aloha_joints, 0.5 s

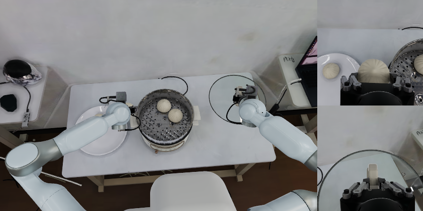R joints 42 19 -82 104 125 -19 50, 607 -405 309, 69 -18 -71, -25 -97 0, 20. L joints -31 -46 72 -100 -140 23 -61, 597 155 251, 50 -1 -87, -2 -100 0, 71. Camera 0 18 1390, 47 -2 -88, -8 -100 -2
[-0.536, -0.796, 1.264, -1.746, -2.439, 0.394, -1.059, 0.79, 0.727, 0.336, -1.438, 1.818, 2.187, -0.338, 0.875, 0.23]

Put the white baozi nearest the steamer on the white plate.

[-0.526, -0.625, 1.298, -1.739, -2.306, 0.509, -0.884, 0.67, 0.727, 0.336, -1.438, 1.818, 2.187, -0.338, 0.875, 0.00]
